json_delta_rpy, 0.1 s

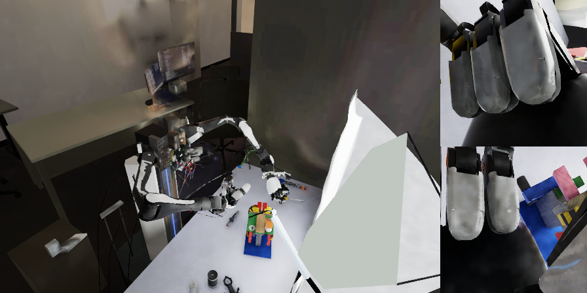R 367 98 233, 66 75 10, 40 -46 79, 89, tips 28 132 76, 31 16 84, 22 77 10, 38 76 -3, 52 74 -17. L 513 338 43, 29 12 -95, 39 -92 0, 16, tips 33 -89 73, 34 -47 74, 21 -71 12, 35 -70 -1, 51 -70 -13. Camera 782 -809 1092, -45 72 -53, 85 53 0

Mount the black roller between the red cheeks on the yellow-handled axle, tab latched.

{"right": {"grip": 0.99}, "left": {"position": {"x": -10.9, "y": 0.4, "z": -0.7}, "rotation": {"roll": -0.1, "pitch": 0.3, "yaw": -3.7}, "grip": 0.00}}
